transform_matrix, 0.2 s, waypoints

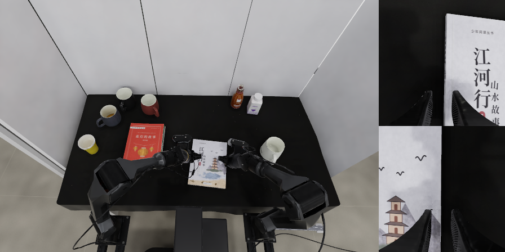R 263 -194 30, 36 16 -92, -14 -96 -22, 19. L 294 -14 30, 39 -24 -89, -12 -97 21, 20. Camera -117 3 970, 52 -2 -85, -2 -100 1
right matrix: 0.923 -0.141 0.358 0.263 -0.209 -0.965 0.159 -0.194 0.323 -0.222 -0.920 0.030; gripper: 0.019
left matrix: 0.914 -0.120 0.388 0.294 -0.025 -0.971 -0.239 -0.014 0.405 0.209 -0.890 0.030; gripper: 0.020

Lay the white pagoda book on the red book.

right matrix: 0.923 -0.131 0.362 0.263 -0.200 -0.967 0.160 -0.192 0.329 -0.220 -0.918 0.014; gripper: 0.018
left matrix: 0.912 -0.131 0.388 0.289 -0.028 -0.965 -0.259 -0.016 0.409 0.226 -0.884 0.013; gripper: 0.019
